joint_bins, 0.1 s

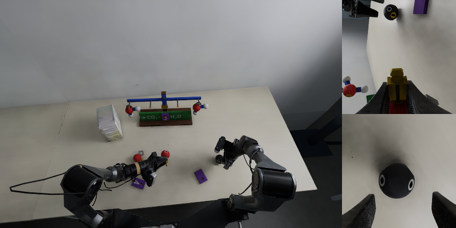R joints -14 86 -35 17 40 -82, 234 -313 67, 15 17 -97, 82 -57 3, 64. L joints -33 104 -24 44 -57 67, 227 4 115, 31 -88 -37, -26 29 -92, 19. Camera -87 -25 983, 56 -3 -83, -9 -100 -3

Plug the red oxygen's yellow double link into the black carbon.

127 128 128 131 129 126 164 128 128 128 128 128 128 0
